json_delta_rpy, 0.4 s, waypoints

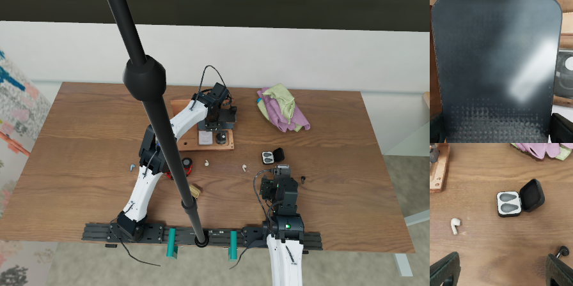R 194 -255 147, 83 -3 -56, -3 -100 2, 63. L 475 -30 101, 36 -14 -92, -93 -7 -36, 75. Camera -152 -36 1001, 49 0 -87, 3 -100 1

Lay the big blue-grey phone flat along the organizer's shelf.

{"right": {"position": {"x": 0.0, "y": -0.5, "z": 0.6}, "rotation": {"roll": 0.1, "pitch": -0.2, "yaw": 0.3}}, "left": {"rotation": {"roll": -0.6, "pitch": 0.0, "yaw": 0.1}, "grip": 0.97}}
